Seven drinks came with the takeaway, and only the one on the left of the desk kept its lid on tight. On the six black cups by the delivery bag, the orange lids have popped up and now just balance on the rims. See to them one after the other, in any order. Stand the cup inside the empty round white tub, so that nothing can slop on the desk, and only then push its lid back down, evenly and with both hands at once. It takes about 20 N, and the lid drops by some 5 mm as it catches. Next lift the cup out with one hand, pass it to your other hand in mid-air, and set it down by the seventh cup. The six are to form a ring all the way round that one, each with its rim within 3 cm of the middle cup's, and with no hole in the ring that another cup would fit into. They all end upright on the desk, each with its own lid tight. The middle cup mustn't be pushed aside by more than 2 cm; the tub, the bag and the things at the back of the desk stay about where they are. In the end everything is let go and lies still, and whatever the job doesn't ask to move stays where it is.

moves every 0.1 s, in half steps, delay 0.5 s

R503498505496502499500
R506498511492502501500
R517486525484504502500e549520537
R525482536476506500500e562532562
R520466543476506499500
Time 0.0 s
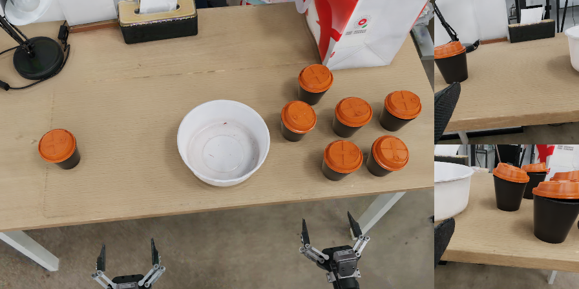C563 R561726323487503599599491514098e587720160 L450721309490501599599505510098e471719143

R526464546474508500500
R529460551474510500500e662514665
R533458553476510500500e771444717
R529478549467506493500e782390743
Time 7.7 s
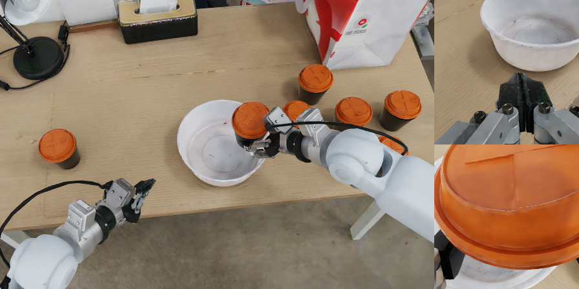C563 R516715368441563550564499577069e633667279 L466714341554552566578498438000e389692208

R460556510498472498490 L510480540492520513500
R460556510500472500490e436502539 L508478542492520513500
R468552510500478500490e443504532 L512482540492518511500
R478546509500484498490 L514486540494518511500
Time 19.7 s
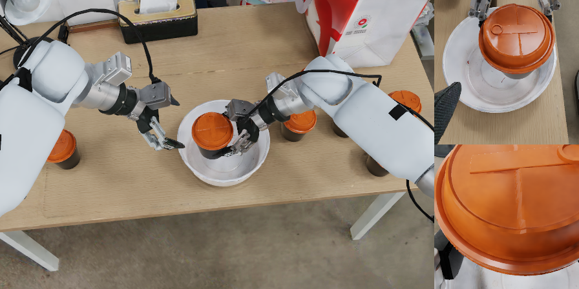C563 R497713360423563489486500599069e607656297 L486692360564576507514498401097e416622265

L542520504
L540514504
L536508503
L530504502e507514509
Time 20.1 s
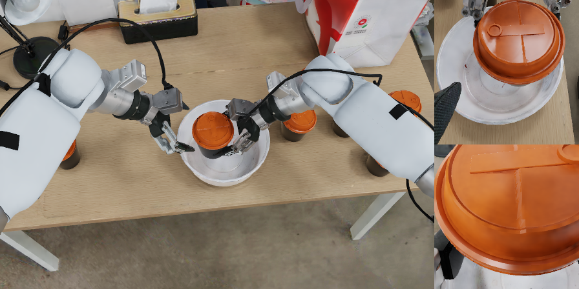C563 R497713360423563489486500599069e607656297 L491699361564576508514498401097e417624267

L516502500500502500460e499512506
L508502501500502498460
L500502502500500500460
L500502500500500500460
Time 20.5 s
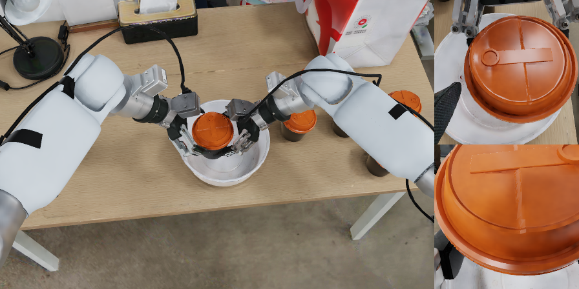C563 R497713360423563489485500599069e607655297 L499703362564576507514498401097e420626270

L500502500500500500460
L500502500500500500460
R500498500500500500530
R500498500500500500530
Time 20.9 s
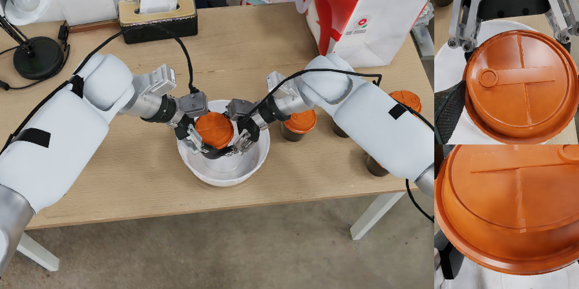C563 R497713360424563489485500599069e607655297 L502703362564576507513498401085e421627271

R500498500500500500522
R500500500500500500507
hold
hold
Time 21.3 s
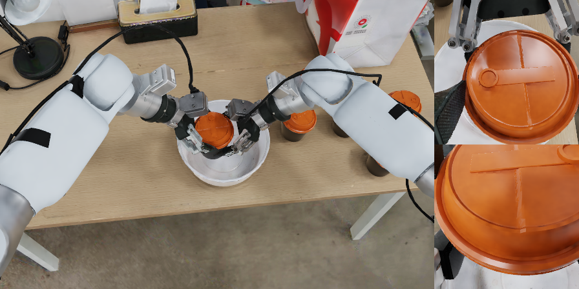C563 R497713360424563489485500599072e607655297 L502703362564576507513498401085e421627271

hold
hold
R512490502 L490500499
R524480503 L478500497
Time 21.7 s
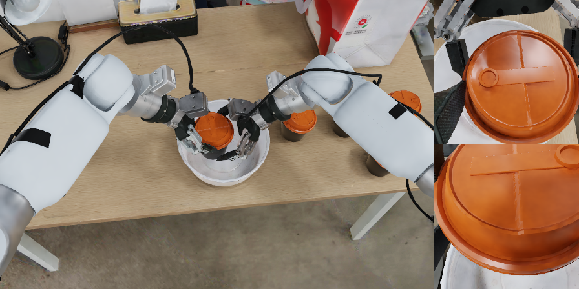C563 R497713360424563489485500599098e607655297 L502703362564576507513498401085e421627271

R543466508 L456498498500498500490
R557458512 L440498497500496500490
R541470512 L456498500
R545478511502508500500 L455498506500492500490
R558478502502510500500 L444498512500490500490
R574482503502514500500 L430498522500484500490
R573492499500516500500 L431498526500482500490
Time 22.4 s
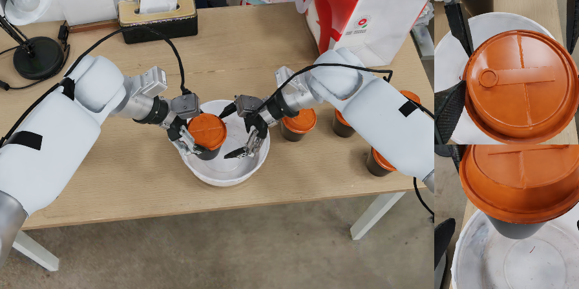C563 R502708360424563488484500599098e610653296 L497703361565576507513498401085e419628270

R574504493500518500500 L433498529500482500490e476518486
R574508493500520500500e568520447 L433500529500482500490e476522486
R574510491500520500500e565522445 L435504527500482498490
R570512490500520502500 L436510525500482500490
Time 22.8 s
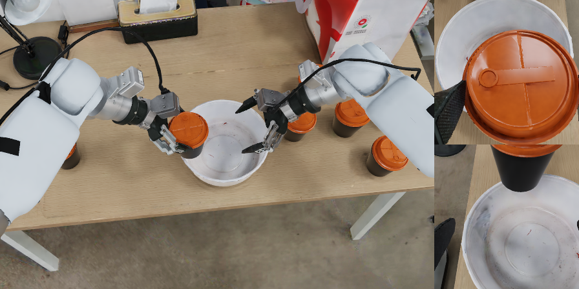C563 R513704361423564492489500599098e618652292 L486703363564576511519498402085e414628267

R572514488500518502500 L436514525500480500490
R574512491500518500500 L436518525498480500490
R574514491500520500500 L436524523498482500490
R572512490500520500500 L438526525500482500490
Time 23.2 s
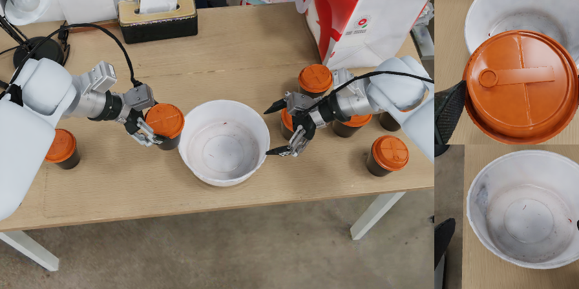C563 R527704360423564502503499600098e631653282 L473703369562576519531498405085e410631264

R574514489498520500500 L440530524500482500490
R572512490498520500500 L440534522498482500490e486532496
R574514491500520500500 L440536522498482500490e488534498
R574514491500520500500 L442532524500482498490
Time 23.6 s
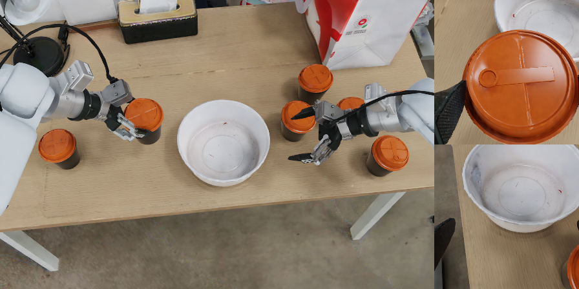C563 R541706358424563513516499599098e641655271 L460706375559576527544498410085e408633262

R574514489500520500500 L442532522500482500490
R574514491500520500500 L442532522500482500490
R574514489498520500500 L442532522500482498490
R574516489498520500500 L442534522498482500490
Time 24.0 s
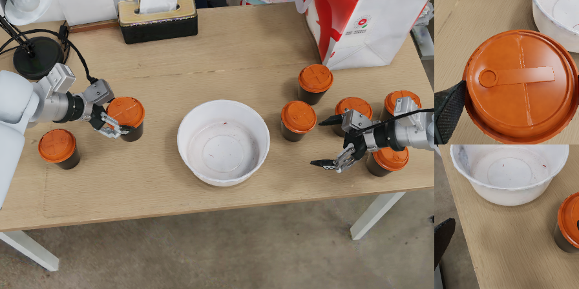C563 R556708356426564523530499596098e649655259 L448712380555576534555498416085e406638262

R574516491500520500500 L440532524498482500490
R574518489500520500500 L444528524500482500490
R574516489498520500500 L442530524500482500490
R574516489498520500500 L444530522500482500490
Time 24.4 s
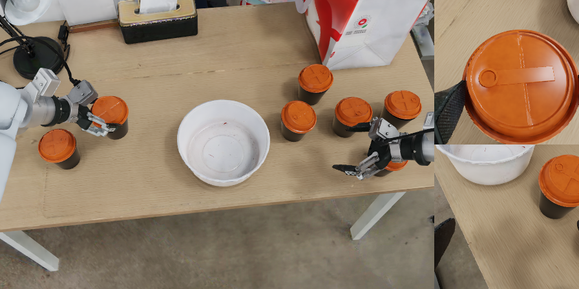C563 R572711354431563535544499590098e655656245 L434719386550576542566499425085e405643263

R574516489500522500500 L461532517500488500490
R577518487498522500500 L476534509498494500490
R575518487498520500500 L491532505
R570516490500518500500 L498526502e502526502
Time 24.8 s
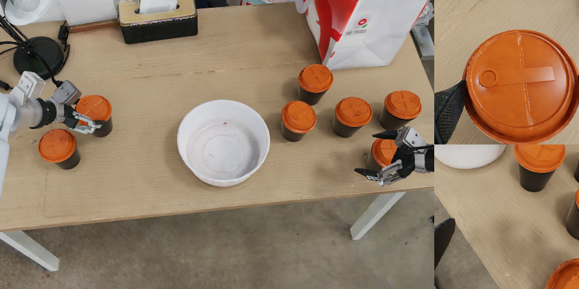C563 R584713353435563543554499584098e658656236 L423724390544576547574499433086e406648264

R546512491498512500500 L502516500e496518497
R538510491498510500500 L504506501
R537508495500510500500
R539510494500510500500e501486480
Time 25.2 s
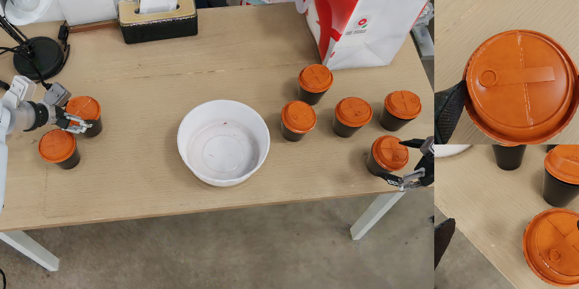C563 R600715351443563553567499574098e659655225 L415731393540577550579499439086e408653267

R533510495498508500500e500484486
R527514494498506498500
R523510495498506498500
R521506497498506500500
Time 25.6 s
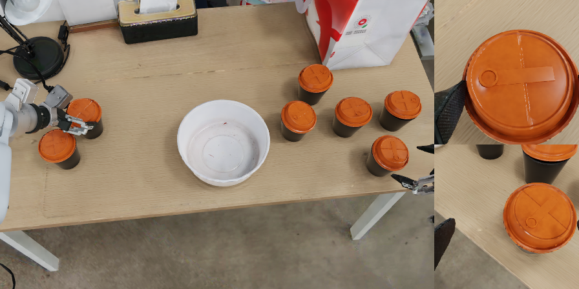C563 R607716350447563556572499569098e660655220 L415733393540577550579498439086e409656267

R519504497500506500500
R521504497
R519506495500504500500
R515506496
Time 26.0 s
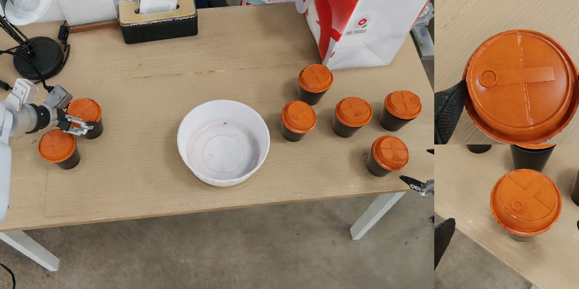C563 R613718349449563559575499566098e660653218 L415733393540576550579498439086e409656267

R510506497
R506504499
R506504499
R506504499
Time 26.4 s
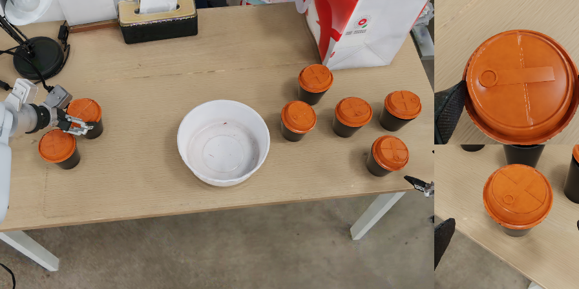C563 R615718349451563560577499564098e660653216 L415733393540576550579498439086e409656267

R506504499
R504504499
hold
hold
hold
